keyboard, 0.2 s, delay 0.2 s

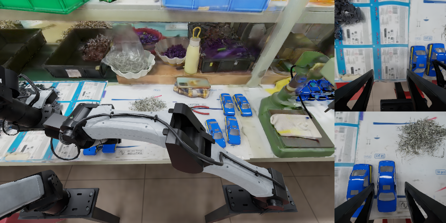R -204 502 307, -1 81 58, 100 -1 3, 65. L -385 448 299, 1 94 34, 100 -2 3, 69. Camera 552, 1 77 63, 100 -2 0

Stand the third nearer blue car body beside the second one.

R> d28 w1 k1 q1
